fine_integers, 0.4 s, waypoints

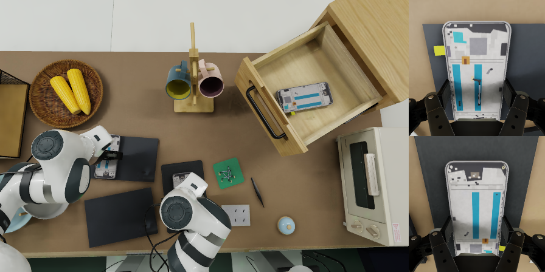R 380 73 28, 0 0 -100, 11 -99 0, 76. L 533 361 24, 0 0 -100, -9 -100 0, 76. Camera 468 28 873, 16 -4 -99, -2 -100 3
38044,7297,2840,-31367,-1672,33,7571,53260,36102,2411,31383,-1379,25,7611

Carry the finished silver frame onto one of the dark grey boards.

38149,7497,1416,-31349,-1667,77,5987,53324,36106,1331,31384,-1381,7,6243
